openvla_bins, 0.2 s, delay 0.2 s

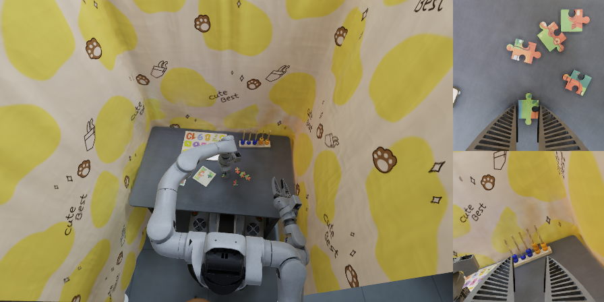R 283 163 1295, -8 -73 68, 90 23 37, 47. L -10 153 1529, -3 55 84, 35 79 -50, 31. Camera 1384, 2 -54 -84

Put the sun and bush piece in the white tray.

128 128 128 128 128 128 101 128 128 127 127 128 128 50
